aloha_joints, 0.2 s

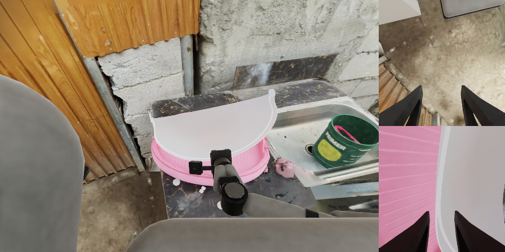R joints -4 32 -64 -112 -71 61 -26, 467 -44 71, 77 0 -63, 63 8 77, 28. L joints -54 96 -79 -105 -7 -17 -48, 300 392 174, -4 -17 -99, -97 22 0, 44. Torso joints 706. Base. Camera 65 60 663, 69 0 -72, 0 -100 -1
[-0.939, 1.676, -1.386, -1.838, -0.122, -0.292, -0.834, 0.49, -0.077, 0.562, -1.110, -1.947, -1.231, 1.057, -0.457, 0.31, 0.706, 0.000, 0.000, 0.000]

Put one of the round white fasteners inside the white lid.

[-0.939, 1.676, -1.386, -1.838, -0.122, -0.292, -0.834, 0.50, -0.077, 0.591, -1.156, -2.003, -1.250, 1.107, -0.473, 0.33, 0.706, 0.000, 0.000, 0.000]
